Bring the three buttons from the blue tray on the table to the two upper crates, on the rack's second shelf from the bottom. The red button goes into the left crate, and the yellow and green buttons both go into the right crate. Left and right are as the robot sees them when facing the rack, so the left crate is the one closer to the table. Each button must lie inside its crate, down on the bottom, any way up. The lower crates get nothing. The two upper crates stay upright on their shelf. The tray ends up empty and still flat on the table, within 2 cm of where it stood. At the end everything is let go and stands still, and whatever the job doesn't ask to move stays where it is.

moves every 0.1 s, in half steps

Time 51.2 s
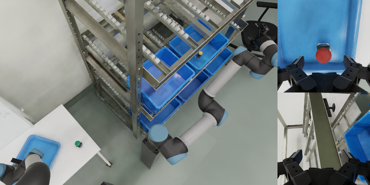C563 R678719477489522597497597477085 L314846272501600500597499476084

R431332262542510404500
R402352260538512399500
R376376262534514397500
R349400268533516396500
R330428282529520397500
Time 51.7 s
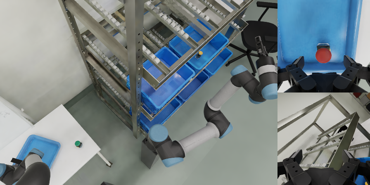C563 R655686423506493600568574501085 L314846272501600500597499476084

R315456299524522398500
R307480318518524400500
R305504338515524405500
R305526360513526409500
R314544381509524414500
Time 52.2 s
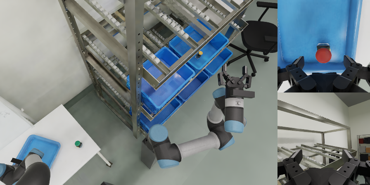C563 R607682379510470595599499490085 L314846272501600500597499476084

R325554403509524420500
R345560421506522429500
R362564440505520438500
R386562454502518448500
R409554467501514456500
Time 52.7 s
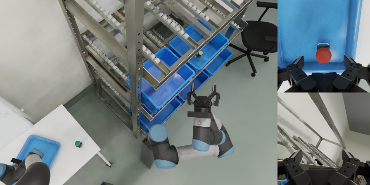C563 R577695364507462592585454475085 L314846272501600500597499476084

R434540478501512469500
R462526487501506482500
R482512494499502493500
R496504498
hold
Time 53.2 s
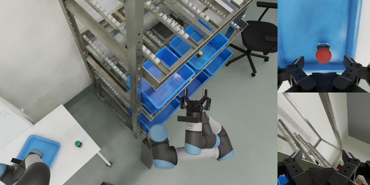C563 R568700361506461592576442470085 L314846272501600500597499476084

hold
hold
hold
R496500501
R486498501498500497500
R468496502492498493500
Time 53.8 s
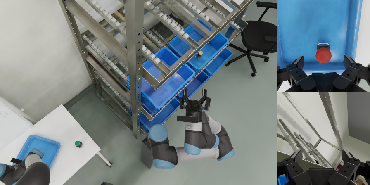C563 R567700361506462592576441471085 L314846272501600500597499476084

R448494502487496490500
R428494503481494489500
R410496502477494487500
R393498500473494485500
R376504497471492482500
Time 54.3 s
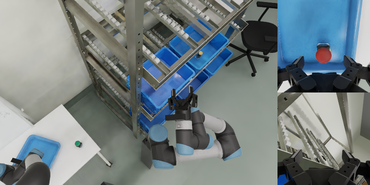C563 R548699361498477597571431485085 L314846272501600500597499476084

R362512496467492480500
R345524494463490478500
R332538489460492478500
R318552485457490478500
R308568482456492479500
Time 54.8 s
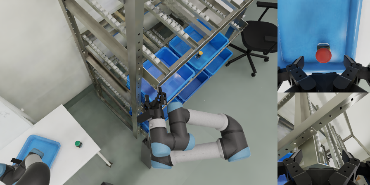C563 R512707359490508599558420513085 L314846272501600500597499476084

R300584478451490480500
R294604476450492478500
R290622471447492478500
R292640467447494478500
R294656463447494481500
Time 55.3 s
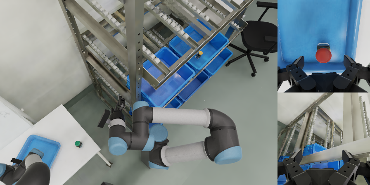C563 R470730354488545589544423545085 L314846272501600500597499476084

R301668462445494482500
R310680461445494485500
R318688459445496485500
R332696456447496488500
R347698457447498488500
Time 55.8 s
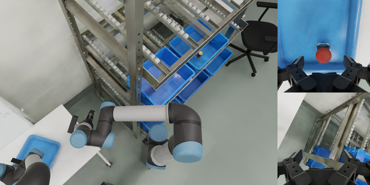C563 R424775343493581558533447578085 L314846272501600500597499476084

R363698457449498489500
R378692458451500490500
R394684458454500493500
R411674460458500495500
R425662462460500498500
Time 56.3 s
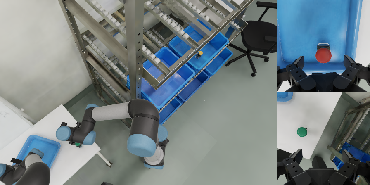C563 R399817334499597524530477593085 L314846272501600500597499476084

R437646465465500497500
R451626470468502497500
R460608475473502498500
R471586479479502499500
R479564486486500498500
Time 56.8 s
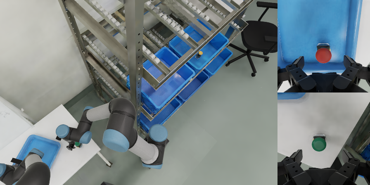C563 R390843327500600503531497595085 L314846272501600500597499476084

R488538491492500499500
R493518498
R497504500
hold
hold
hold
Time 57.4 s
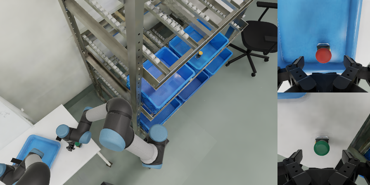C563 R389846326500600500531500595085 L314846272501600500597499476084

R498514501500500500479
R497526500500500500479
R499534498500500500480
R502526499
R502526499
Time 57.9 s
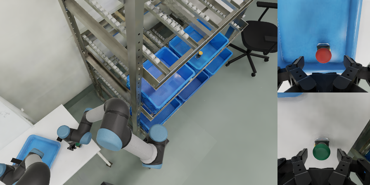C563 R388850327500600500531500595064 L314846272501600500597499476084

R500530497
R500536497
R500530497
R502518499500500500460
R503508498500500500460
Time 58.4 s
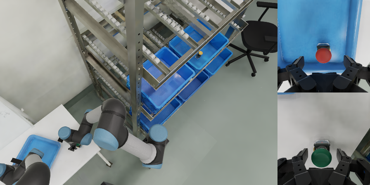C563 R388856327500600500531500595054 L314846272501600500597499476084

R503502498500500500460
R503502498499500498460
R502502499499500498466
R502502499500500500469
R500500500500500500469
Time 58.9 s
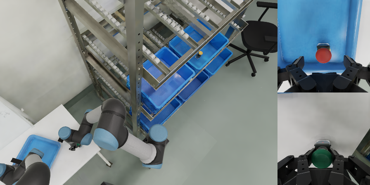C563 R388856326500600500531500595031 L314846272501600500597499476084

R500500500500500500469
hold
hold
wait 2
R500470500
R500440500
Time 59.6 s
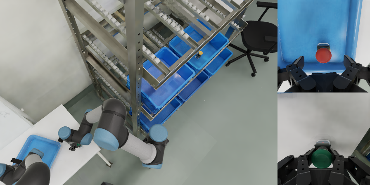C563 R388854326501600500531500595031 L314846272501600500597499476084

R500406500
R498394501
R497424500
R497464500
R497496500
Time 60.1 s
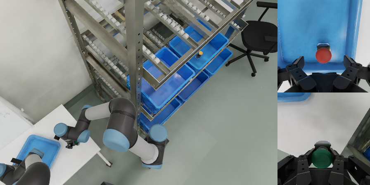C563 R388839326501600500531500595031 L314846272501600500597499476084

hold
R501492502
R506478505506500501490
R514456512511500501490
R525430519518498501490
R537406525524498502490
R549386527530498502490
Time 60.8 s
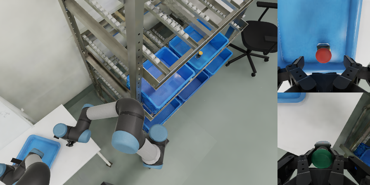C563 R393826330500599512530489595031 L314846272501600500597499476084

R563366532534498504490
R577350537538498503490
R592334540542500505490
R608322540546500507490
R624312543549500508490
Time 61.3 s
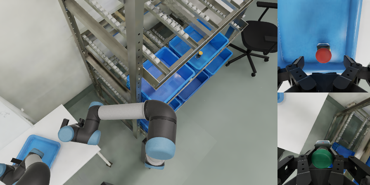C563 R412790339496590543530461587031 L314846272501600500597499476084

R638308544550502509490
R655306546554502511490
R670310545554504514490
R684312544557504514490
R694320544556506517490
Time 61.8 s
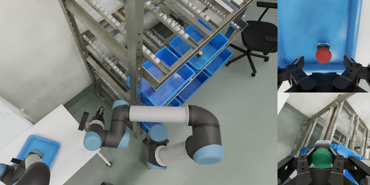C563 R445751348491568573536434566031 L314846272501600500597499476084

R702332541558506519490
R708346539556506520490
R712362535554508521490
R713378532553508522490
R707396529551508523490
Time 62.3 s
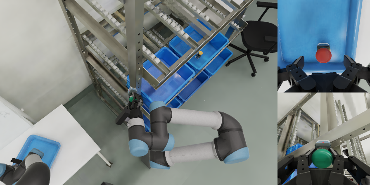C563 R491716357488528595551419530031 L314846272501600500597499476084

R701414524550508522490
R693432520547510522490
R682448515546510523490
R671462511543510522490
R656476508539510520490
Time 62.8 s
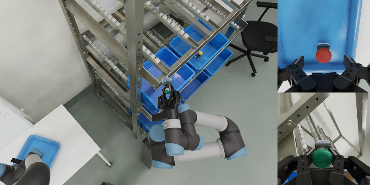C563 R538700361495486599567426493031 L314846272501600500597499476084

R639486503535508519490
R621496499531508517490
R606500499528506516490
R587504498521506514490
R569506497517504512490
